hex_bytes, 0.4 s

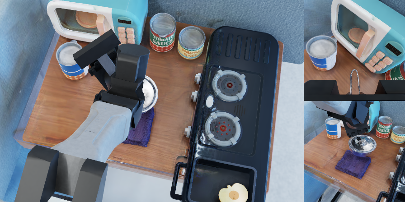R -76 786 405, -29 57 77, 83 -25 50, 17. Camera 859, 0 92 39, 100 0 0

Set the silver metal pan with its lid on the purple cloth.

6DC6D47CA8027FD803FFF
